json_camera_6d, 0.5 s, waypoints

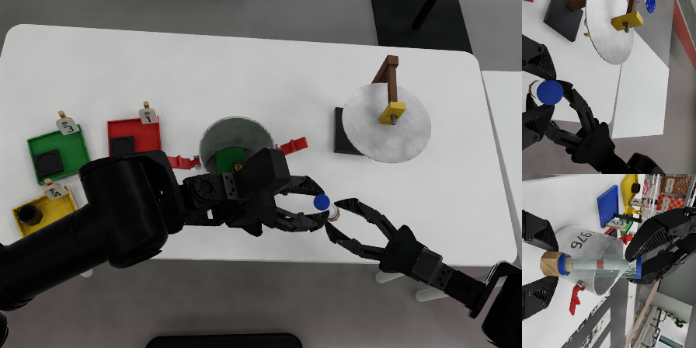R 142 79 836, -79 -45 42, 51 -86 5, 29. L 101 51 745, 80 4 59, 20 92 -34, 27. Camera 962, 8 -36 -93
{"right": {"position": [0.142, 0.079, 0.836], "rotation": [-0.335, -0.254, -0.907, 0.513, -0.857, 0.051], "gripper": 0.029}, "left": {"position": [0.101, 0.051, 0.745], "rotation": [0.558, -0.392, -0.731, 0.202, 0.919, -0.339], "gripper": 0.027}}

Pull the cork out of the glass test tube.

{"right": {"position": [0.141, 0.078, 0.836], "rotation": [-0.335, -0.254, -0.908, 0.513, -0.857, 0.051], "gripper": 0.000}, "left": {"position": [0.101, 0.050, 0.745], "rotation": [0.558, -0.391, -0.732, 0.202, 0.920, -0.337], "gripper": 0.044}}
